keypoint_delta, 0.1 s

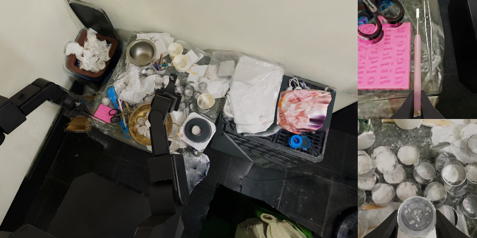R -30 974 377, 17 83 53, 95 0 -32, 37. L -398 1048 311, 59 75 -30, -44 -2 -90, 7. Camera 1062, 0 96 27, 100 0 0

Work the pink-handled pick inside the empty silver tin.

R488492470491496502482496517 L501464503505500509500498496
